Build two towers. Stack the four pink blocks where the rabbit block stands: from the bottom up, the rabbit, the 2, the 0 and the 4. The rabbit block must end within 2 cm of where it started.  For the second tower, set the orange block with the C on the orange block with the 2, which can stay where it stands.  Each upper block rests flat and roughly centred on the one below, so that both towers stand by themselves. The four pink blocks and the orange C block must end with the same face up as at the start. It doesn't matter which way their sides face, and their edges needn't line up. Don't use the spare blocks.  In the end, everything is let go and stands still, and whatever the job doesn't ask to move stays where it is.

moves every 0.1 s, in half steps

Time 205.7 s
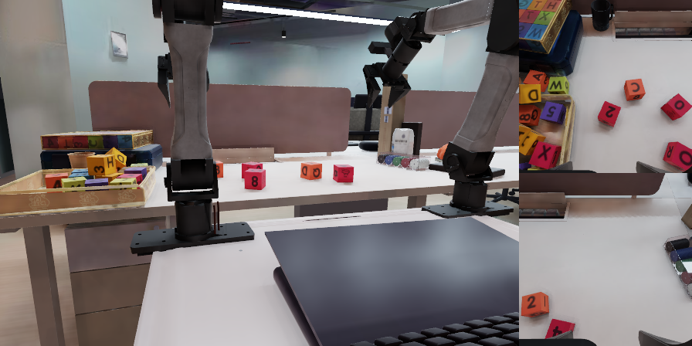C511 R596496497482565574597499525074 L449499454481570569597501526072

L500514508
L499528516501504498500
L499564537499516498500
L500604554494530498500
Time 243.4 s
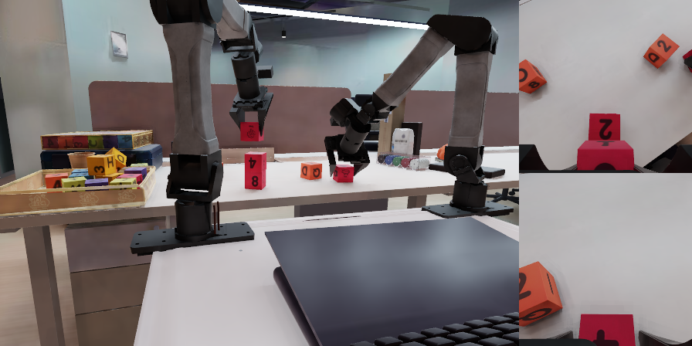C511 R568551490496564577600499506074 L494518458515583553596500473046

L501496502
hold
hold
L498466487506504500490
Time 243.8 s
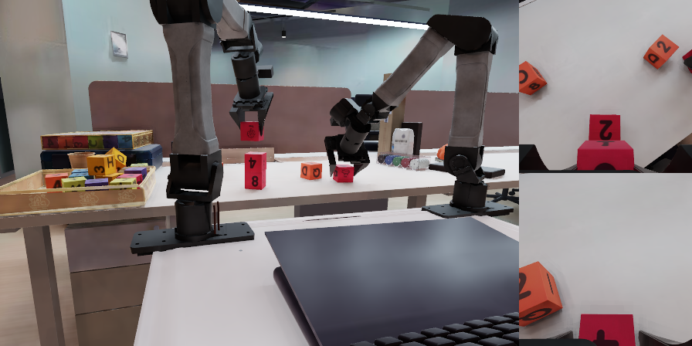C511 R568551490496564577600499506074 L494518458515583554596501472046

L494434473509504498490
L492428464509502498490
L490426457509502498490
L493462467509502498490
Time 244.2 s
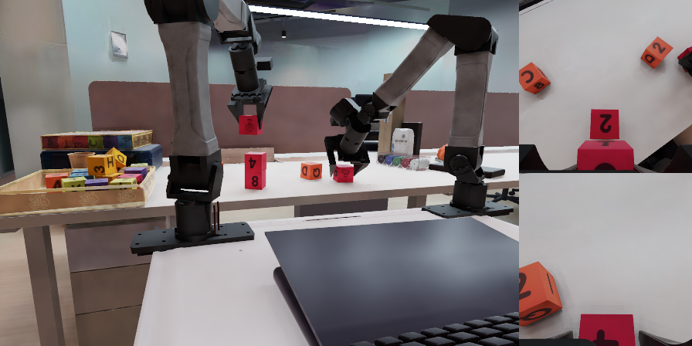C511 R568551490496564577600499506074 L493513455515581556596501472046

L495502475
L496518480
L496520484502502499490
L501512498502500499490
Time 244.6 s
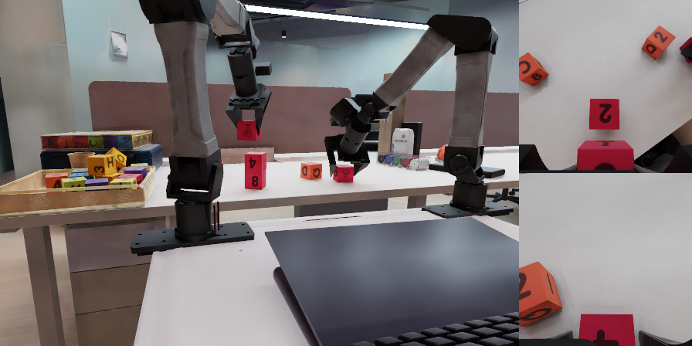C511 R568551490496564577600499506074 L492517452515583554596501472046

L504514507500500500490
L504504507
L503504505
hold
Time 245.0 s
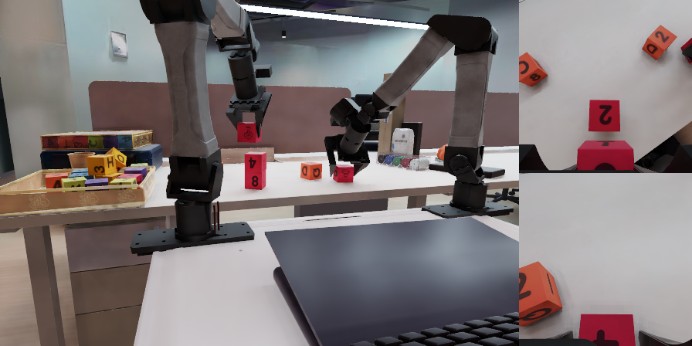C511 R568551490496564577600499506074 L492518452515583554596501472046

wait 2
L504480507
L506460514
L508448521
L508440523
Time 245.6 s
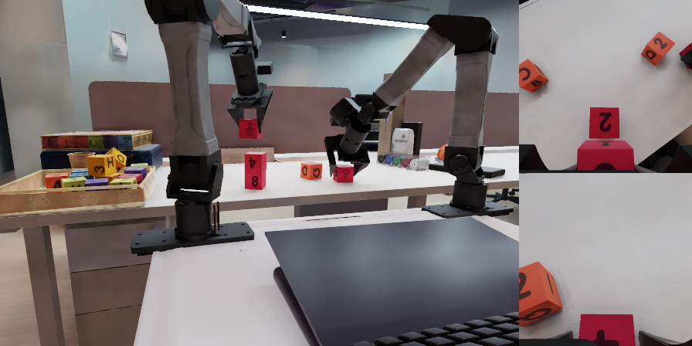C511 R568551490496564577600499506074 L494515456515582555596501471046

L506480516498502499490
L505522512
L503538503494502500490
L501534502
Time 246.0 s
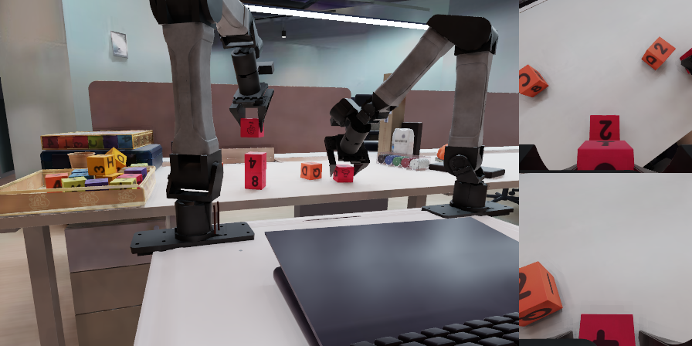C511 R568551490496564577600499506074 L494516458515583554596501471046

L502518501
L503502505
L503498505
hold
